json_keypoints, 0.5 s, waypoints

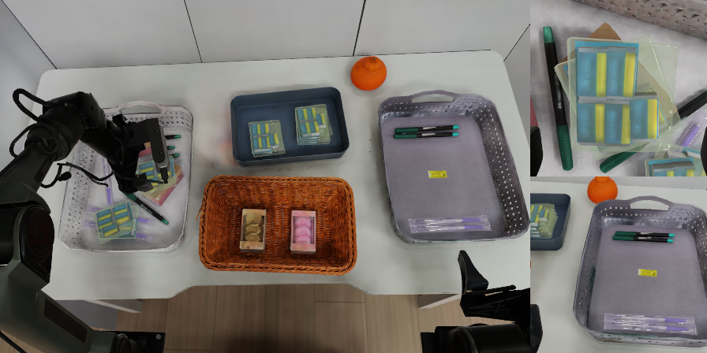R 113 -302 281, 88 2 -48, 4 -100 3, 100. L 357 284 118, 4 -15 -99, -97 -23 0, 88. Camera -2 1 864, 40 4 -92, -3 -100 -6
{"right": {"points": [8.3, -303.8, 338.8, 111.0, -242.0, 278.7, 115.6, -361.6, 282.9]}, "left": {"points": [352.9, 302.2, 236.3, 305.0, 271.5, 117.7, 409.7, 296.7, 117.8]}}

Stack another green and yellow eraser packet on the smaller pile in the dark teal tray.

{"left": {"points": [355.0, 301.1, 193.7, 306.6, 269.6, 75.5, 411.9, 294.0, 75.3]}}
